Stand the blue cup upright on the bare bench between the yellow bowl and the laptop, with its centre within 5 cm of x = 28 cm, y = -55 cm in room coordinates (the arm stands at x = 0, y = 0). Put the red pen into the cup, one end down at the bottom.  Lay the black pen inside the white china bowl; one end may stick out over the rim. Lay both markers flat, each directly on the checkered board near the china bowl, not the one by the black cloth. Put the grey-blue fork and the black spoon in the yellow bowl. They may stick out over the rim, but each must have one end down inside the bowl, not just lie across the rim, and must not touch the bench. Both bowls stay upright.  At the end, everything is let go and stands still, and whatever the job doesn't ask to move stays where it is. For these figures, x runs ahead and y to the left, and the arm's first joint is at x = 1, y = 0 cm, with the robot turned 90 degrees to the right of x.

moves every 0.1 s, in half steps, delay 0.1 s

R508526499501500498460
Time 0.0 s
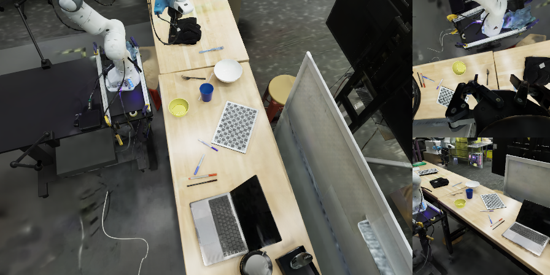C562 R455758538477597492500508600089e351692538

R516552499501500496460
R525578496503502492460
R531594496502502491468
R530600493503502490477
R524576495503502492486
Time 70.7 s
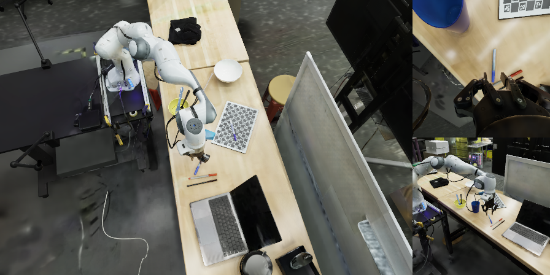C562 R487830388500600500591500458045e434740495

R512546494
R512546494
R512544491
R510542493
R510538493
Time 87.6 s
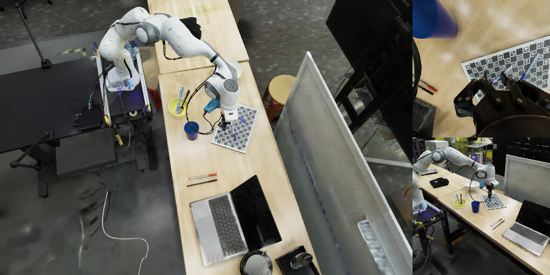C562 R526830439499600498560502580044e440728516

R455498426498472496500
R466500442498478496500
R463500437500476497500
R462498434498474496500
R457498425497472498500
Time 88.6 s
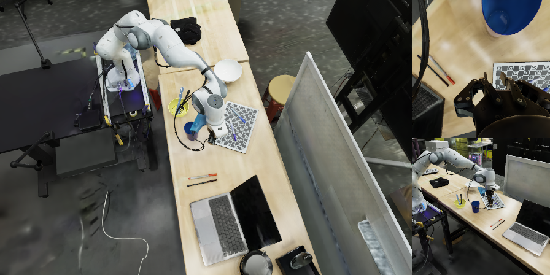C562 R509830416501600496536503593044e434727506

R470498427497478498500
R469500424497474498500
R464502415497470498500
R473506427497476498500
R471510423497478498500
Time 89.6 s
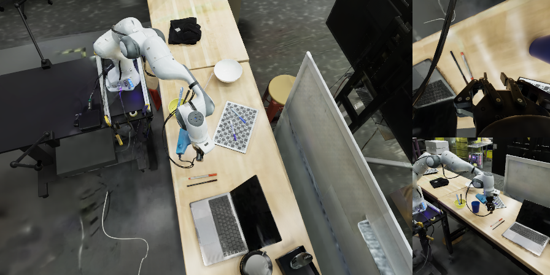C562 R492829393505600495511505599044e426730494

R464522412500472500500
R471520428500478500500
R473522430500478500500
R477524438500478500500
R480524440500478500500
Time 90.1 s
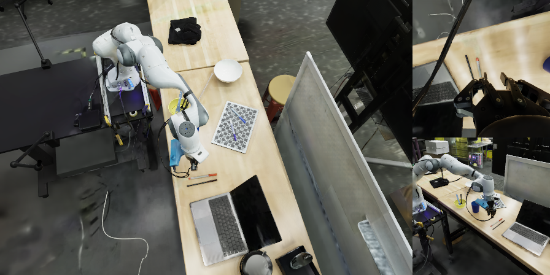C562 R485830381506600494499506600044e423736487

R482524444500480500500
R486522452500484500500
R492526461500486500500
R496528469502488501500
R498530476502490501500
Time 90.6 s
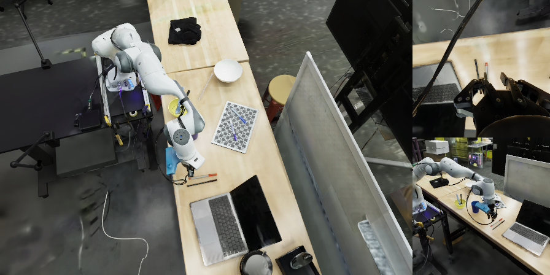C562 R480832374507600494491506599044e420741482

R500530477502490501500
R497530478502490501500
R497528478502490501500
R497524480500492500500
R499520484500494500500
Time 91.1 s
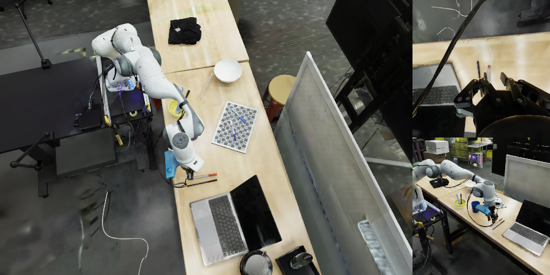C562 R479835372507600495488506599044e420745480

R502518487
R504514488
R504514488
R503514490
R503512490
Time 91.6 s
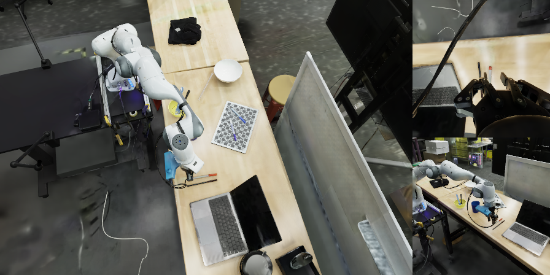C562 R479836371507600495488506599044e420747479

R507504490
R509494492
R509488494
R507488498
R504492501
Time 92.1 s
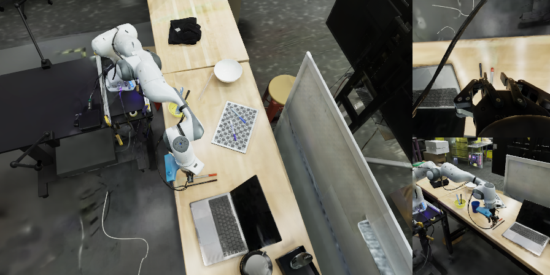C562 R479838370506600495486506599044e420750478

hold
R499502504
R499504504
R499504504
R498502503
R498502503
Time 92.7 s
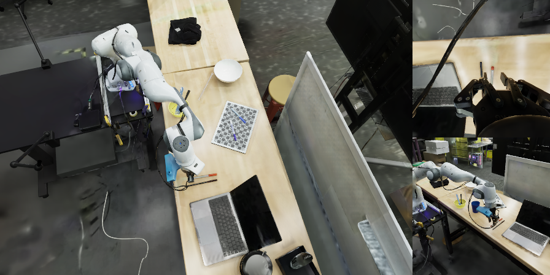C562 R480837369507600495486506599044e419750478

hold
hold
hold
hold
R500496500
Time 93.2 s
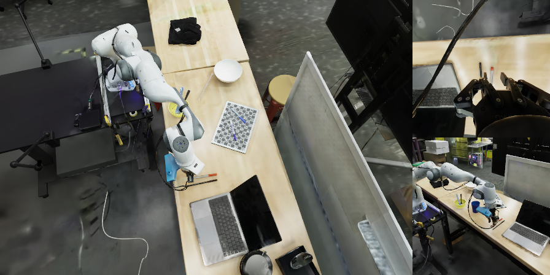C562 R479838370507600495486506599044e419750478

R500496500
R500496500
R500496500
R500502497498500499476
R498508496498500499476
R498514493498500499479
R498512493498500499489
R499508494
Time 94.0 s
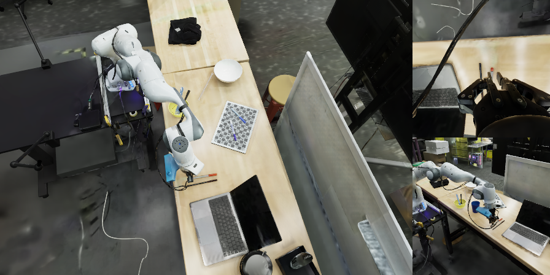C562 R479838370507600495486506599022e419750478

R500506493
R502504494
R502504494
R502504494
R501504496
R501504496
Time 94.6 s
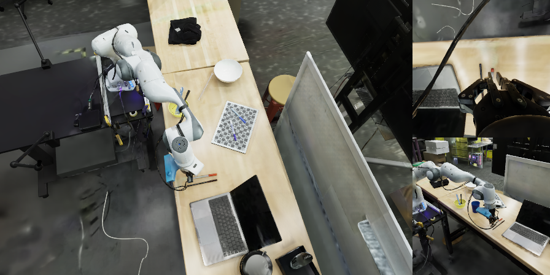C562 R479839369507600495486506599020e419750478

R501504498
R501504498
R503504500
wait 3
R501506496
R502512494
R504516491
R506518489
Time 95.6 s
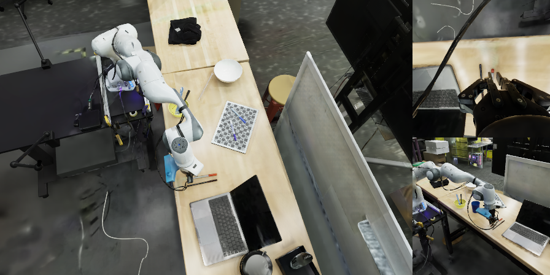C562 R479840369508600495486506599020e419751478

R508516486
R507514488
R506510489
R506508492
R505506494
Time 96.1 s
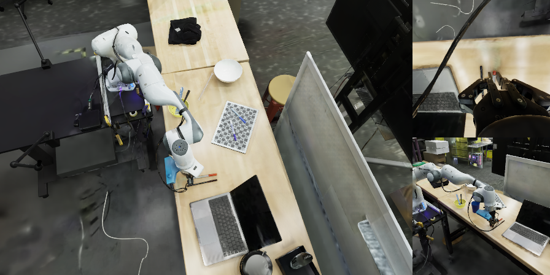C562 R479843369508600495486506599020e419754477

R505506494
R504510495
R504512495
R500500500
hold
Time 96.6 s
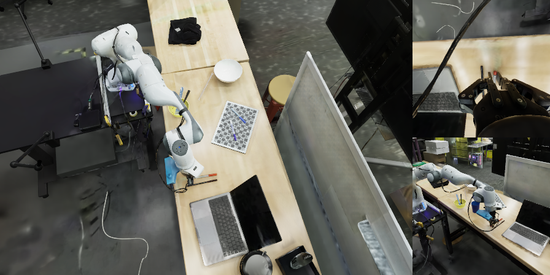C562 R479843368508600494486507599021e419755476

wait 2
R500500500500500500479
R500500500500500500479
R500500500500500500481
R500500500500500500491
R500500500500500500491
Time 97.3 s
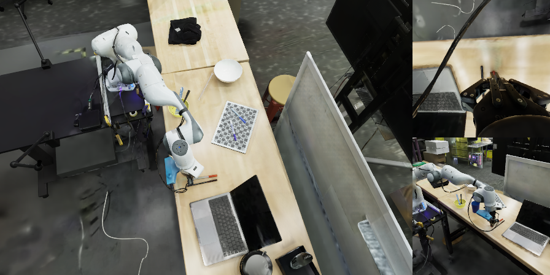C562 R479843368508600494486507599008e419754477

R500500500500500500491
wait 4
R499474502
R499448502
R495408524499498514492
R488376549498498526492
R478364579499496542492
R472366604499498552492
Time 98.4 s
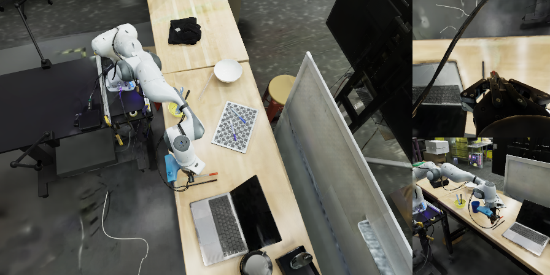C562 R480834369504600492483508598008e420750479

R463376615497500558492
R456386617495502559492
R449392614494504561492
R447394610493504560492
R445392606493504560492
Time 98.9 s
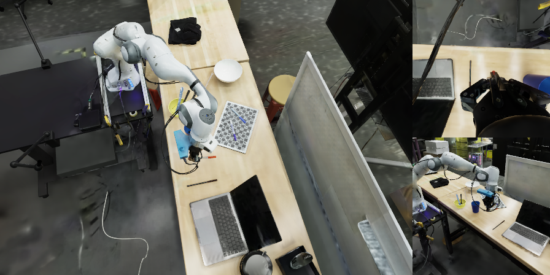C562 R479813387473596488476505597008e428735492

R447388603491504558492
R450386603489504557492
R452384599485504556492
R454390601485504556492
R456398602483504555492
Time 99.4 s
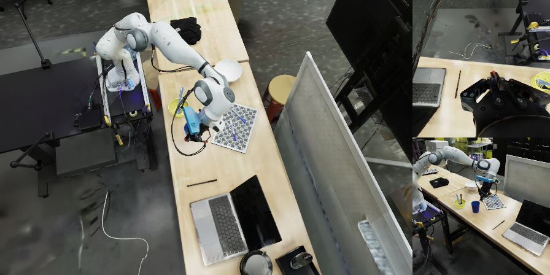C562 R474796405443580483472500596008e434729504

R455412599483504555492
R456422597482504554492
R463440569484506541492
R465466566482506537492
R465486566481506538492
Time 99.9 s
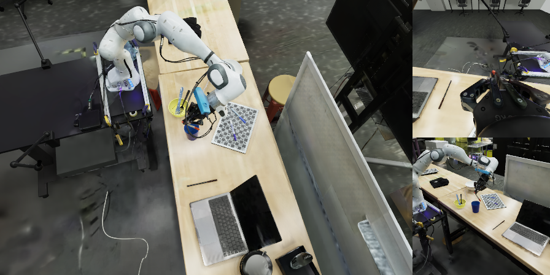C562 R471786422422558477469497595008e439727516

R469518551484506531492
R479544537486506522492
R486544519488506513492
R490548503488504509492
R497546498488504503492
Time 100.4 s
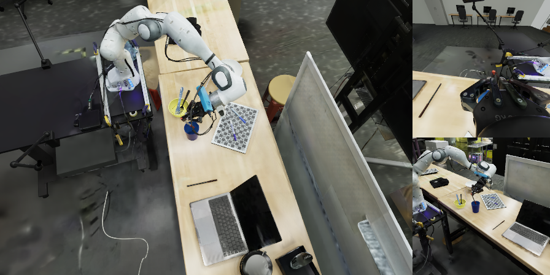C562 R468795430414546476471495595008e442729520

R501544496489504502492
R502538497490504500492
R502522497491504498492
R502516497491504496492
R502512497491504496492
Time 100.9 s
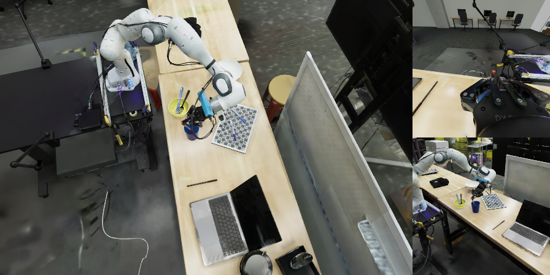C562 R468804430413543475470496595008e444733520

R503510500491506496492
R501512498492506497492
R501512498492506497492
R502512497492504497492
R502510497492504497492
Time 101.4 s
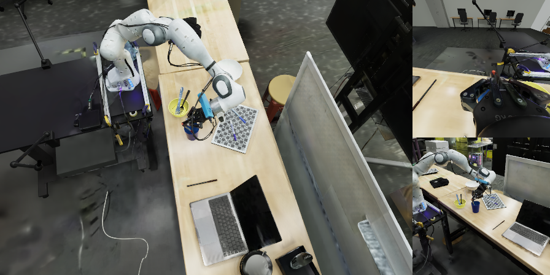C562 R468808430413543475470496595008e445735520

R502506497492506497492
R502500497491506496492
R502496497491506496492
R504494495491506496492
R504492495491504496492
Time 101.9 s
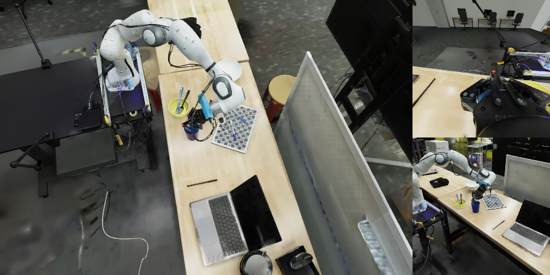C562 R469810430413543475470496595008e445736519

R504492495491504496492
R502492497492504497492
R502492497
R501494498
R500494500
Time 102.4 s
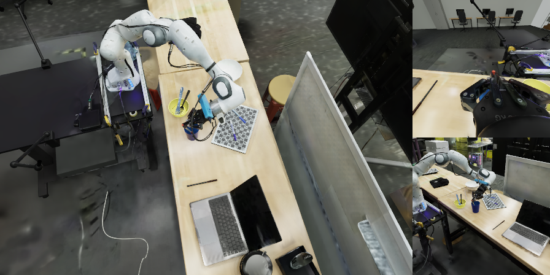C562 R469810430414543474472500596008e445736519

R500496503
R500498503
R498498503
R498498503
R496496502
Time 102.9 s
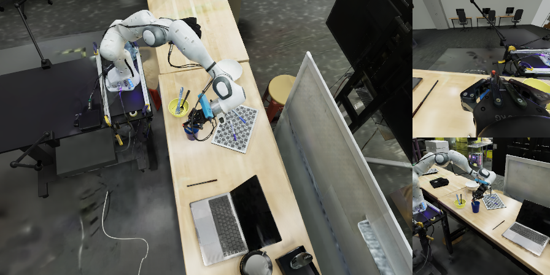C562 R469810429414544474472501596008e445736519

R496496502
R496496502
R498496503
R498496503
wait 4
R500498500500500500516
R500498500500500500516
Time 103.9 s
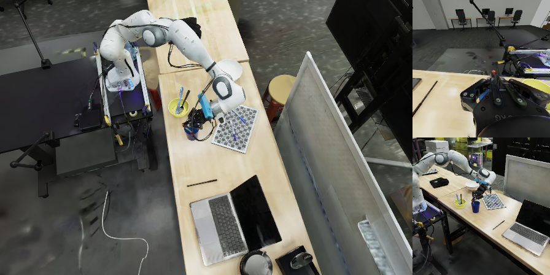C562 R469810430413543475472500596008e445736519

R500498500500500500515
R501498498500500500507
hold
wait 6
R498476499
R498450499
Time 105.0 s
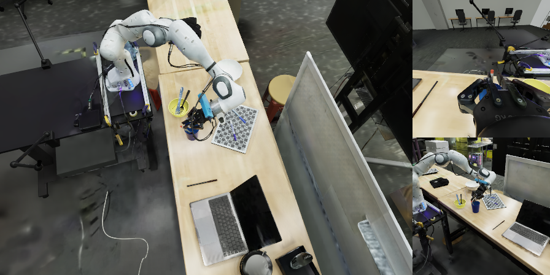C562 R469809430413543475473500596024e445735519

R504418485503498492521
R508398473506498482521
R513418450509498469519
R515446431511498458510
R519488422513498450500
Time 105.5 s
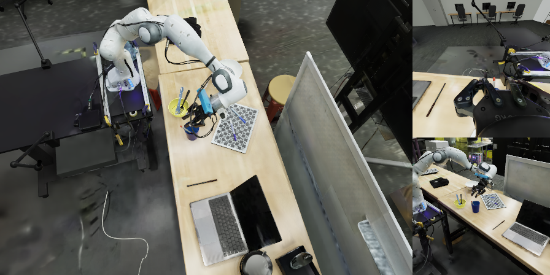C562 R470795426417550475472501596044e441730517

R527520415512496444500
R532544414512496444500
R537556418509494444500
R539564422509496444500
R539566425508496446500
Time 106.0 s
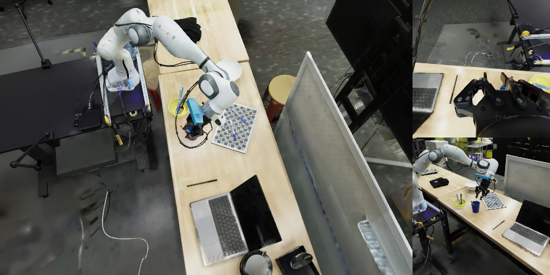C562 R473797409438576479472504596045e434725509

R531552449509496459500
R530552447507496460500
R534556445505496456500
R531550456505496464500
R527556448505498461500
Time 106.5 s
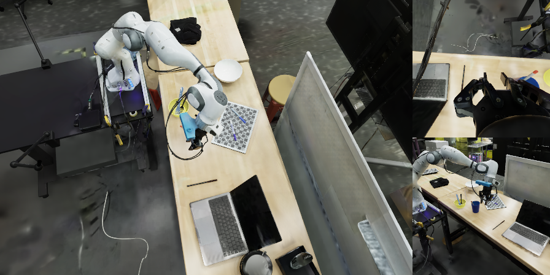C562 R478805397460590482473507596045e429726501

R527562440505498456500
R526556449504498465500
R523560442503498462500
R528566436504498458500
R530558447504498465500
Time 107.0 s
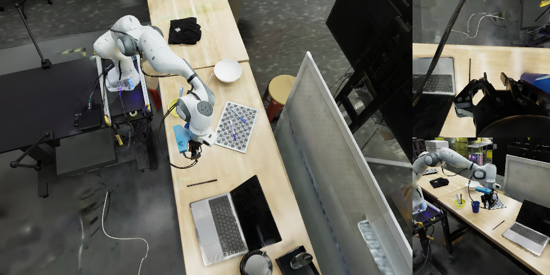C562 R481812388482597485476510596045e424727494

R526560439503500462500
R532564431501500458500
R530554440499500464500
R529560432501500463500
R530560430501502463500
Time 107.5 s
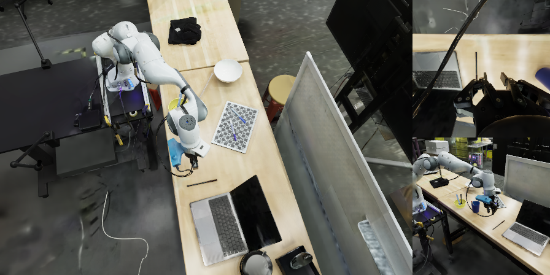C562 R484820378505599489479512597045e420732487

R533556437500502467500
R527556438499502469500
R527554445498500473500
R527550450496500475500
R523544460497500480500
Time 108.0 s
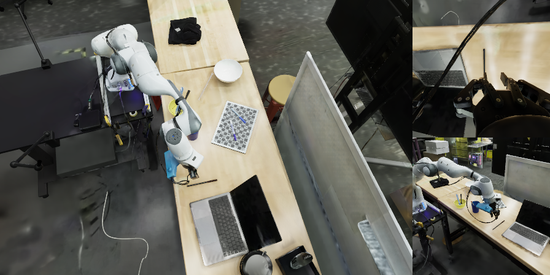C562 R486827369523597491483513598045e416740479

R521542468496500485500
R518542476496500489500
R517542478497500490500
R514542481496500492500
R513542480496500492500
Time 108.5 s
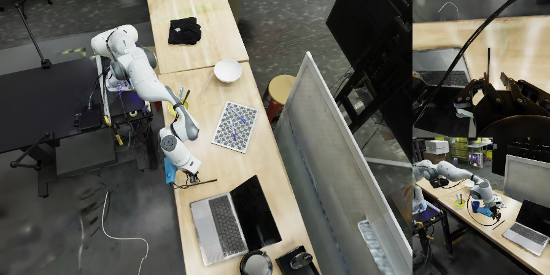C562 R488830366530595491485514598045e414745476

R512542481496500492500
R510540483496500492500
R511534486496500495500
R510530487
R510526490
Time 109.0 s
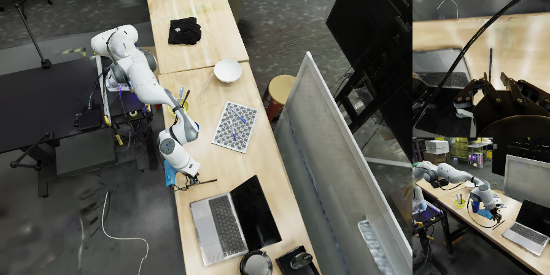C562 R489833364533594491485514598045e414748475

R509526492
R508526493
R506526495
R505524494
R504518495
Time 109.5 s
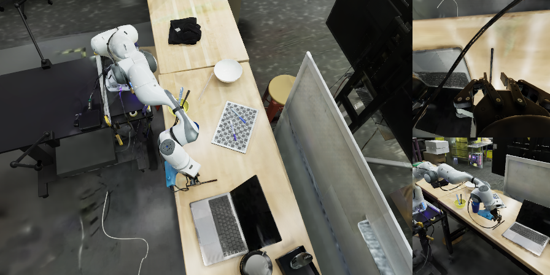C562 R489835364534594491485515598045e414750475

R504508495
hold
R501494498
R500496500
hold
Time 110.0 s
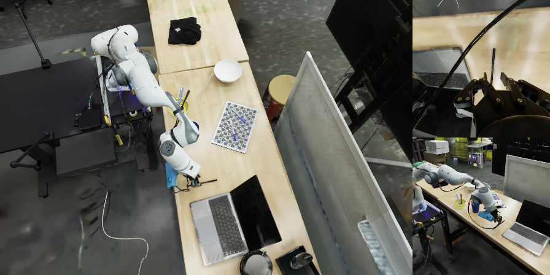C562 R490836363534593490485516598045e414752474

R496500502
R496500502
R498500503
R498500503
R498500503
R498500503
R499500504
R499500504
R499500504
R499500504
R498500503
R498500503
R499506502501502498488
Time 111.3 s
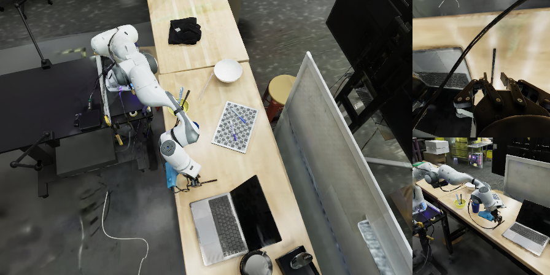C562 R490836363534593489485517597045e415752474

R500510497501502498488
R499514494501502496490
R500514490
R500518490
R501520488
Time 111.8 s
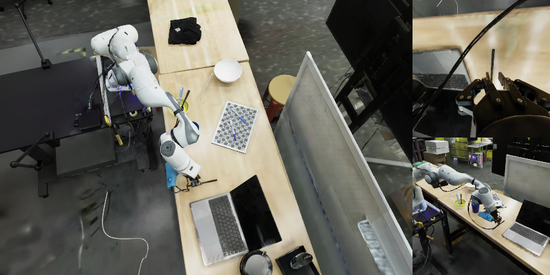C562 R490838363534593490486515598032e415752474

R502520487
R504518485
R505516484
R506512482495502496500
R506510482495502496500
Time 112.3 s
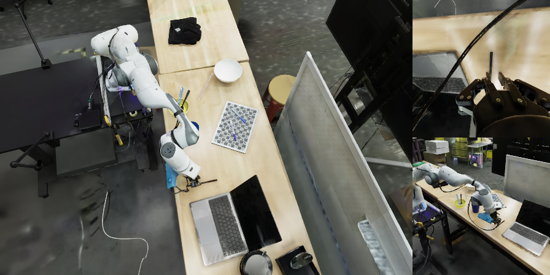C562 R489841364534594491486514598032e415753474

R507510480495502496500
R507510480495502496500
R507510480494502495500
R507512480494502495500
R507512480495500496500
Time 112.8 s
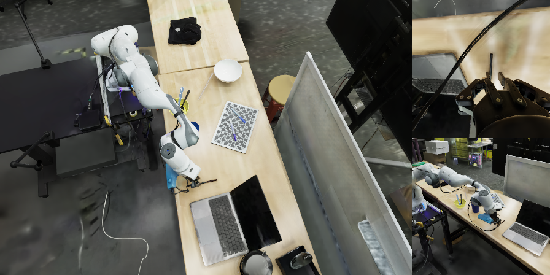C562 R489843364534594491486514598032e415754474

R506514485
R506518485
R505520486
R500500500500500500500
hold
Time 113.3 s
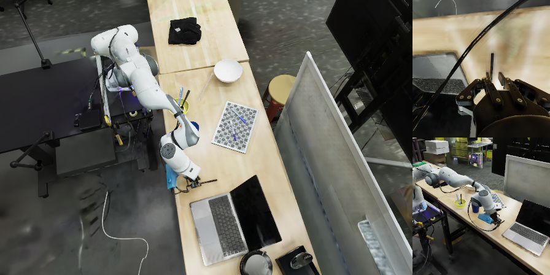C562 R489843363534594491487515598032e415755474

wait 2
R500506500
R500512500
R500516500
R500516500500500500467
R500516500500500500467
R500516500500500500470
R500514500500500500479
R501514498500500500489
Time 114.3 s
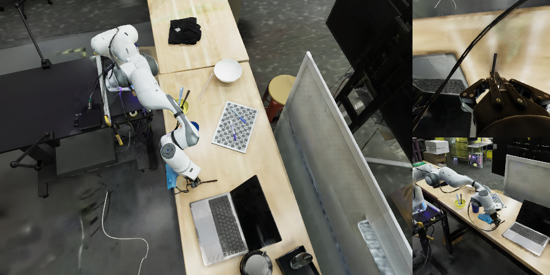C562 R489843364534594491487515598008e415755474

R501512498500500500494
R501512498500500500494
R501512498500500500494
R501512498
R501512498
R500512497
R501512498
R500512497
R501512498
R501512498
R501512498
R500512497
R501512498
R501512498
R500512497
R501484498
R500456500
R506424532500498503494
R512392564501496506494
R514390591501494508494
